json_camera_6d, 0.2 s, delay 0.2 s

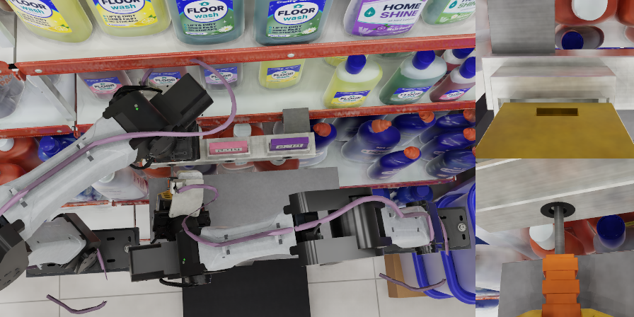R -119 72 1091, -24 -55 80, 96 -1 29, 15. L -126 -21 1021, 0 9 100, 100 -6 1, 68. Camera 1116, 0 -22 -98
{"right": {"position": [-0.119, 0.072, 1.091], "rotation": [0.154, -0.835, -0.528, 0.957, -0.006, 0.288], "gripper": 0.015}, "left": {"position": [-0.126, -0.021, 1.021], "rotation": [-0.062, -0.994, 0.086, 0.998, -0.061, 0.006], "gripper": 0.068}}

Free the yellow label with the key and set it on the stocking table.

{"right": {"position": [-0.118, 0.087, 1.088], "rotation": [0.168, -0.829, -0.533, 0.954, 0.001, 0.299], "gripper": 0.000}, "left": {"position": [-0.129, -0.019, 1.005], "rotation": [-0.060, -0.994, 0.086, 0.998, -0.058, 0.020], "gripper": 0.055}}
